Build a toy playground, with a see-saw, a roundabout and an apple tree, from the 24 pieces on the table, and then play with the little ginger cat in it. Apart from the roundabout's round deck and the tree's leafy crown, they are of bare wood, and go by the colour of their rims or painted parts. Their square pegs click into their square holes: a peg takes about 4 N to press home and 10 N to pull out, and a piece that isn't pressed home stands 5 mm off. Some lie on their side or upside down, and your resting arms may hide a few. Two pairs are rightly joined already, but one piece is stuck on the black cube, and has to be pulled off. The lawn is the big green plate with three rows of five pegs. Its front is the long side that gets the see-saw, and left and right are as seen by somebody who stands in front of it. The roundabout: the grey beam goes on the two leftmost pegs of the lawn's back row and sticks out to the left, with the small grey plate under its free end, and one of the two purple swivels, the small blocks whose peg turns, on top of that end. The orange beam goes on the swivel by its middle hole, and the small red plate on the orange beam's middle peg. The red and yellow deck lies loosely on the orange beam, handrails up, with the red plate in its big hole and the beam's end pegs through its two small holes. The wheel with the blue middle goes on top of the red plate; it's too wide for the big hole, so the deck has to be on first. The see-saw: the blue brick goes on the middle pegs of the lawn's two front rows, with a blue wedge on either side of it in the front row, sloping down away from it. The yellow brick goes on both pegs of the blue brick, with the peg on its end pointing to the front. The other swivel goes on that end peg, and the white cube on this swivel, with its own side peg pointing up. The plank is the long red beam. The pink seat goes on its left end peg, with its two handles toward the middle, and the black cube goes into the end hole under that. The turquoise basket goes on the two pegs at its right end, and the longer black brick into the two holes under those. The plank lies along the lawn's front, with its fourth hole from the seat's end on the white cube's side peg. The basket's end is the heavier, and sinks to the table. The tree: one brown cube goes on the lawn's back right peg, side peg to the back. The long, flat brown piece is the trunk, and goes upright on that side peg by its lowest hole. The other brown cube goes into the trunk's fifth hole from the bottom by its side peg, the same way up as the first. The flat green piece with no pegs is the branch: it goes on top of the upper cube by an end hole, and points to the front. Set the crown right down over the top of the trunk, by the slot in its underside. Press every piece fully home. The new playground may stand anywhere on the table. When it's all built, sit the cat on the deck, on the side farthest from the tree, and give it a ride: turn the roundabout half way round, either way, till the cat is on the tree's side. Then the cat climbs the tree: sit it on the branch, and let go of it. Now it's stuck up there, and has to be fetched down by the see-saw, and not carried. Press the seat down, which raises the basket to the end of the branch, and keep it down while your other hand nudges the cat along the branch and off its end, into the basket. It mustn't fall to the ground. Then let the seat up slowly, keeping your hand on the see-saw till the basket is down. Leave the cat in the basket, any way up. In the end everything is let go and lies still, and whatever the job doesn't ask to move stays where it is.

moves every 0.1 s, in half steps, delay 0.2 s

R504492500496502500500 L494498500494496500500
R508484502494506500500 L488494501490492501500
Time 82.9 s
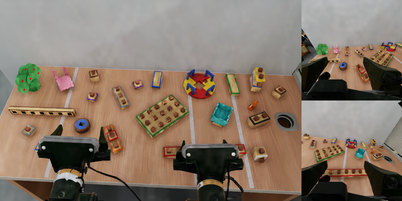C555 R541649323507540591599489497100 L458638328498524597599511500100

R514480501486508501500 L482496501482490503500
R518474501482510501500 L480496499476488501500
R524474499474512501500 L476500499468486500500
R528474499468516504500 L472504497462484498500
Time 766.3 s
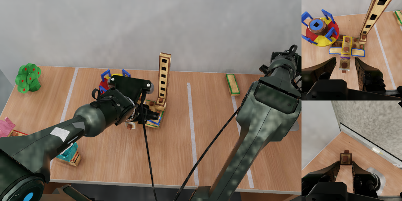C555 R618663381542586528557500418031 L491652350511586549598500479053

R456476424498508500490
R461480436
R459488440502504498490
R457494436502506498490
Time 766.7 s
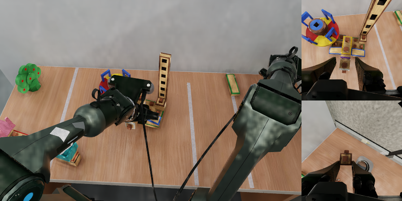C555 R612659369543587525553498415031 L491652350511586549598500479053

R456498434502506498490
R454506434
R454512434502504500490
R455514438
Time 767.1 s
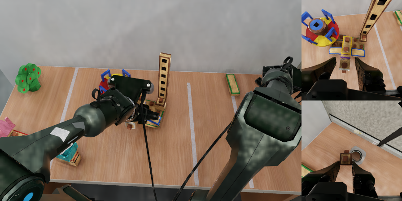C555 R606659358544587523550498413031 L491652350511586549598500479053

R457520442
R459524448502502500490
R464524458
R470524470
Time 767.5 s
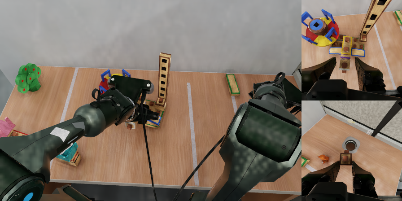C555 R599663347544587523548498412031 L491652350511586549598500479053

R477522479502498502490
R483518485
R487518491
R494516496
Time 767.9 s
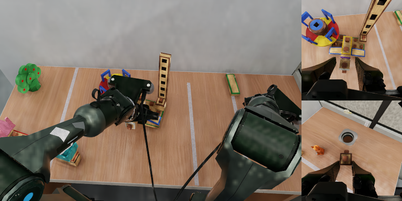C555 R595667343544587523548500412031 L491652350511586549598500479053

R496516498
R496518498
R496524496
R496524496
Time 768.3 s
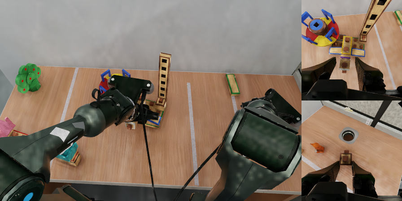C555 R594668343544586525548501412030 L491652350511586549598500479053

R496520496
R496514496
R496510494
R496508494
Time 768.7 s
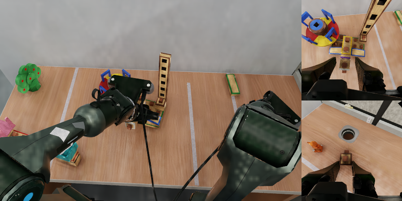C555 R594670343544586525548501412030 L491652350511586549598500479053

R496508494
R496506496
R498504496
R498504496
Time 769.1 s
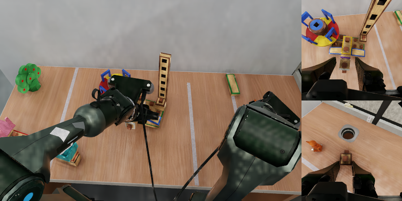C555 R594671342544586525548500413030 L491652350511586549598500479053

R498504496
R498504496
R500504496
R500502496
R500502496
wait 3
R498502500498502502524
R498502500498502502524
R498502500500500500520
R502494502
R502492506
R504490506
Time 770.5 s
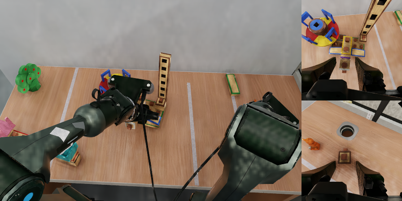C555 R594672341543587523548499412053 L491652350511586549598500479053

R504492506
R504492506
R502492506
R492472498
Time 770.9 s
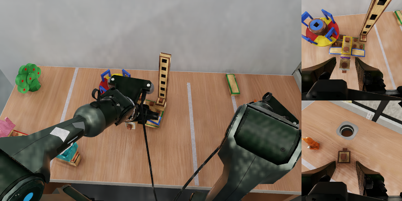C555 R594672341543587523548499412053 L491652350511586549598500479053

R480452491
R475442487
R473448483
R485450485494506504482
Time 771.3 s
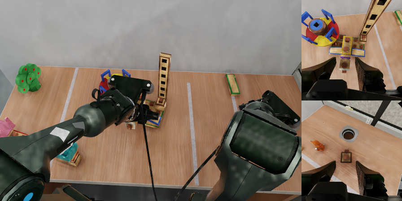C555 R592665341545586525549501413053 L491652350511586549598500479053

R497448488490508505482
R508454492486510509489
R512466491485508513500
R514480497481508523500
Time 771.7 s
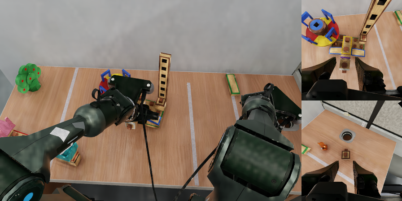C555 R591657339544588519545497411035 L491652350511586549598500479053

R516494499478506533500
R514510505476504541500
R513520509478500545500
R509526514484498543500
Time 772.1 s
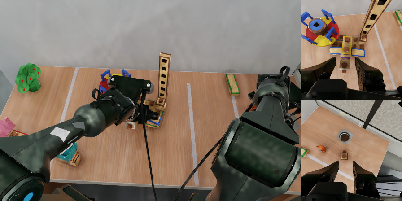C555 R594653340533594509543493410035 L491652350511586549598500479053

R507526514488496539500
R505524512494496530500
R503520510495496524500
R502518508497498520500
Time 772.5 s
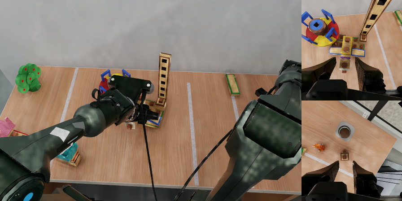C555 R596657342513599501545495411035 L491652350511586549598500479053

R502518508497498518500
R500520508497498518500
R500518508499498516500
R498514504501500512500
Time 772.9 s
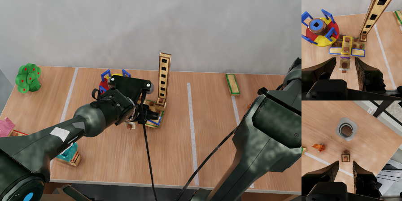C555 R597659343505600500547498412035 L491652350511586549598500479053

R498508502500500508500
R498506502
R498504502
R500506502
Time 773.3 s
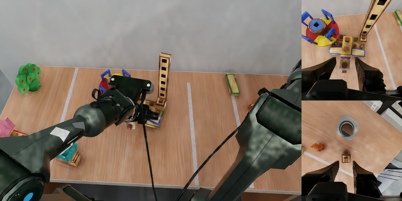C555 R597660343501600499548499412035 L491652350511586549598500479053

R500504502
hold
hold
hold
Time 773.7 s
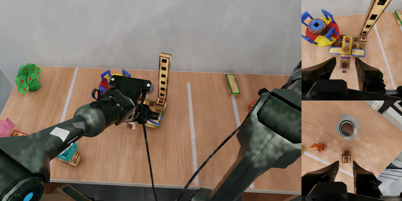C555 R597660344500600499548500412035 L491652350511586549598500479053

hold
R498510502
R498518502500498500500
R498524504
R496526502
R496524502
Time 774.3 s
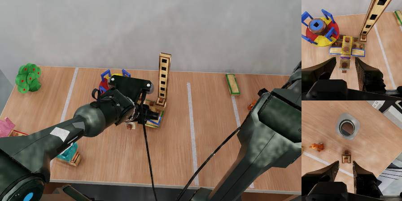C555 R597662344499600499548500412035 L491652350511586549598500479053

R496524502
R496524500
R496522500
R494518500
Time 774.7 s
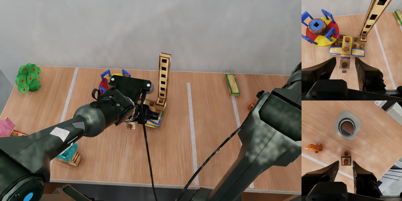C555 R597665344499600499548500412035 L491652350511586549598500479053

R496512500
R496508500500498500465
R496506500500498500465
R496506500500498500479
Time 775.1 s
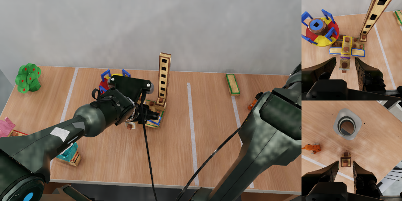C555 R597666344499600499548500412021 L491652350511586549598500479053

R496506500500498500488
R496506500500498500488
R496506500500498500488
R496506500
R498506500
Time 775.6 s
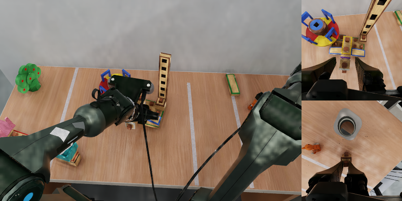C555 R597666344499600499548500412012 L491652350511586549598500479053

R498506500
R498504500
R498504500
R498504500
R500504500
R500504498
R498504500
R500504500
R500504498
R498504498
hold
L502488498500504504500
L504474498500510508500
R500504500 L507466490501520514500
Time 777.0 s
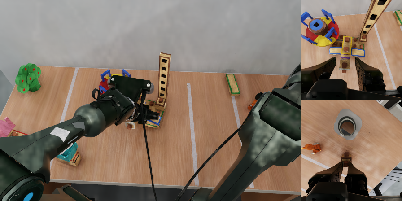C555 R597666344500600500549500413012 L491652349510587549598500479053

L511462485503528518500
L513468477503534522500
L513472473505538526500
L511478471505542526500
